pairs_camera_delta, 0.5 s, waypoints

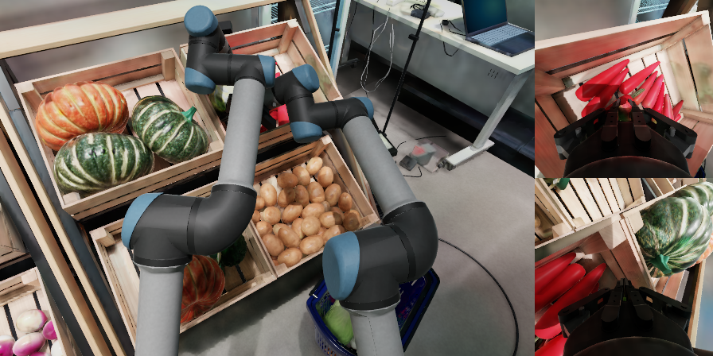R -127 -189 998, -81 25 53, -58 -36 -73, 1. L -122 -343 1061, 14 11 98, 99 -9 -13, 16. Camera 1459, 0 -69 -73

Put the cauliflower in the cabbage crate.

R: position x=+7 y=-9 z=-7 rotation rx=+1.0 ry=+0.0 rz=+0.5 grip=-1 | L: position x=+1 y=+0 z=-3 rotation rx=-0.3 ry=-0.1 rz=+0.0
